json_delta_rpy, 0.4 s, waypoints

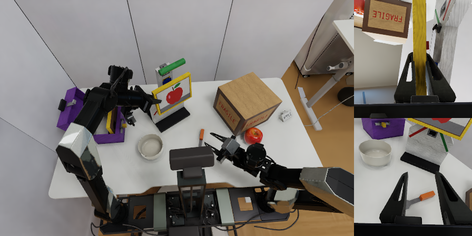R 206 -82 172, 68 72 -17, 73 -63 24, 41. L 352 113 248, 34 -72 -61, 84 52 -14, 16. Camera -85 49 829, 52 -1 -86, -5 -100 -2

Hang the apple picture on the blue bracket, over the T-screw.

{"right": {"position": {"x": 20.3, "y": -2.5, "z": -15.6}, "rotation": {"roll": -25.7, "pitch": -3.0, "yaw": 13.8}, "grip": 0.43}, "left": {"position": {"x": 17.7, "y": 12.1, "z": 0.2}, "rotation": {"roll": 0.1, "pitch": 0.0, "yaw": 0.1}, "grip": 0.00}}
